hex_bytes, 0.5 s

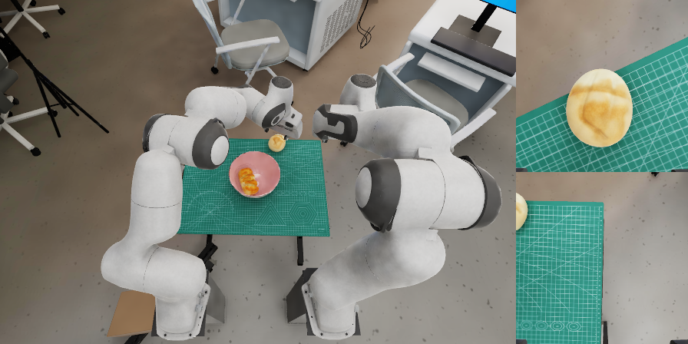R 291 883 623, -1 100 1, 100 1 0, 78. L 83 1018 748, 0 100 -1, 89 0 -45, 76. Camera 1137, 1 87 49, 100 -1 0

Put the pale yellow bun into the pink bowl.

8008008008008008000008767FA9F57F3810806000
